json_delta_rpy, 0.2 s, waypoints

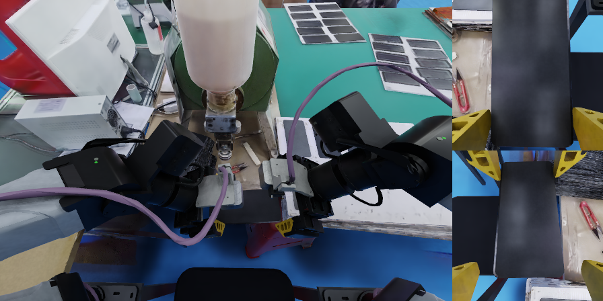R 187 -94 182, -2 57 -82, 100 3 -1, 90. L 182 25 152, 4 -60 -80, -100 -4 -1, 71. Camera 58 5 561, 54 2 -84, 2 -100 -1

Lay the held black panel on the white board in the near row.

{"right": {"position": {"x": 0.5, "y": 1.6, "z": -4.0}, "rotation": {"roll": 0.0, "pitch": 0.1, "yaw": -0.3}, "grip": 0.97}, "left": {"position": {"x": -0.1, "y": -0.1, "z": -0.1}, "rotation": {"roll": 0.0, "pitch": 0.0, "yaw": -0.1}, "grip": 0.68}}
